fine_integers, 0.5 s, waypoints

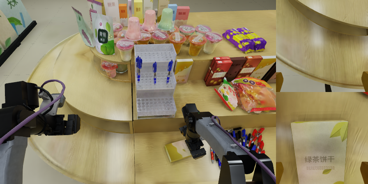R 276 -257 64, 2 -18 -98, -98 -21 2, 92. L 277 266 305, 48 -3 -88, -3 -100 2, 93. Camera 2 0 777, 66 -2 -75, -4 -100 -1
27587,-25740,6359,23434,-18920,1930,9206,27680,26585,30471,30178,-460,7767,9271

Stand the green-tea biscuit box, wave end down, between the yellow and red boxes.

28699,-25928,2803,23836,-18913,2444,9297,27321,26667,30877,30221,-396,7919,9300
